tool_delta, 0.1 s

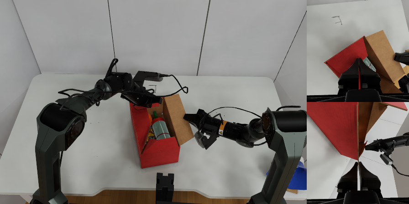R 128 838 579, -81 27 51, -34 -94 -6, 3. L -17 831 639, 39 88 26, 88 -28 -38, 0. Camera 980, 0 79 62, 100 0 0

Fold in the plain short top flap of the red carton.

R497500500500499500497 L497498505500499502500
